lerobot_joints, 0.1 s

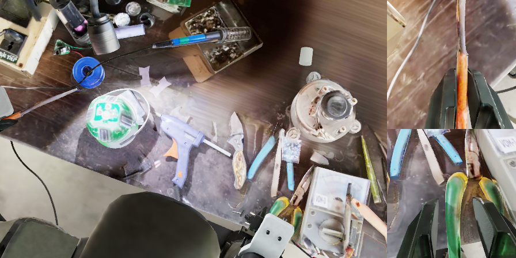R joints 12 -33 46 -19 33 0 -46, 162 -139 20, 78 -9 -62, -11 -99 0, 31. L joints 11 63 5 37 -21 -15 -60, 142 360 22, 38 -36 -85, -69 -72 0, 9. Camera 111 -7 1017, 14 6 -99, 39 -92 0
{"right_j1.pos": 11.6, "right_j2.pos": -32.6, "right_j3.pos": 45.8, "right_j4.pos": -18.9, "right_j5.pos": 32.7, "right_j6.pos": -0.2, "right_j7.pos": -45.7, "right_grip.pos": 38, "left_j1.pos": 10.9, "left_j2.pos": 63.3, "left_j3.pos": 5.3, "left_j4.pos": 37.3, "left_j5.pos": -20.6, "left_j6.pos": -15.0, "left_j7.pos": -60.5, "left_grip.pos": 12}

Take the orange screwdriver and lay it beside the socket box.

{"right_j1.pos": 11.2, "right_j2.pos": -32.0, "right_j3.pos": 45.8, "right_j4.pos": -16.9, "right_j5.pos": 32.7, "right_j6.pos": -1.1, "right_j7.pos": -44.8, "right_grip.pos": 39, "left_j1.pos": 9.8, "left_j2.pos": 62.6, "left_j3.pos": 4.6, "left_j4.pos": 38.7, "left_j5.pos": -20.0, "left_j6.pos": -15.7, "left_j7.pos": -60.7, "left_grip.pos": 0}
